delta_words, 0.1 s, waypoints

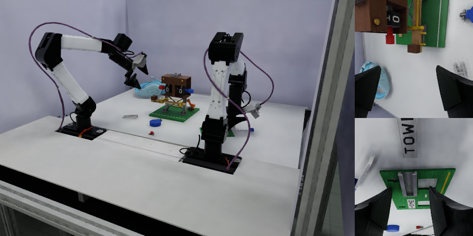R 214 497 1177, -1 100 0, 4 0 -100, 58. L -165 320 1365, 79 60 13, -33 60 -73, 89. Camera 513, 0 36 93, 100 0 0

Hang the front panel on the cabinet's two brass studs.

R away 1 ccw 1 close 50 L tipaway 0 open 1
